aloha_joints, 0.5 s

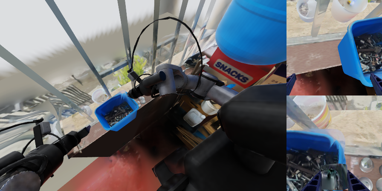R joints -87 -17 39 -88 -46 87 -29, 482 143 199, 56 41 -72, 32 -91 -27, 33. L joints -9 77 42 -95 94 95 83, 391 448 244, 59 -28 -76, -7 -95 29, 103. Camera 157 239 733, 44 -26 -86, -51 -86 -1
[-0.151, 1.347, 0.730, -1.665, 1.639, 1.652, 1.453, 1.00, -1.521, -0.296, 0.687, -1.542, -0.805, 1.521, -0.511, 0.32]

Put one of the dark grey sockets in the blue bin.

[-0.151, 1.347, 0.730, -1.665, 1.639, 1.652, 1.452, 1.00, -1.573, -0.224, 0.760, -1.416, -0.843, 1.356, -0.519, 0.00]
